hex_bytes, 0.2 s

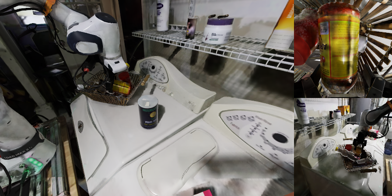R -206 342 564, -21 94 26, -9 25 -97, 84. Camera 440, -3 61 79, 100 4 0

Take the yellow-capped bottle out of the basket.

8047F07F48098087FD837
